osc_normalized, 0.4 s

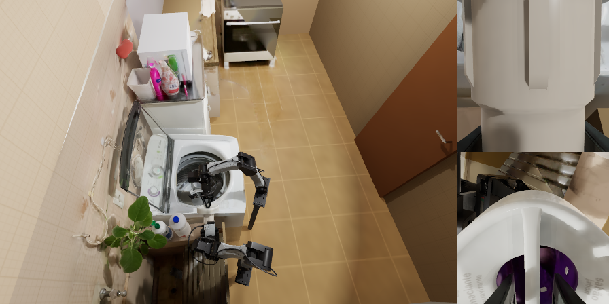R 293 12 641, -27 80 -53, 46 -37 -81, 29. L 256 109 566, 35 -76 -55, -92 -38 -7, 55. Camera 59 395 1939, 14 -50 -85, -96 -27 0

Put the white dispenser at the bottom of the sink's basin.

[0.043, -0.125, 0.089, -0.006, -0.014, 0.001, 0.29, -0.048, 0.114, 0.014, 0.034, 0.048, 0.037, 0.20]
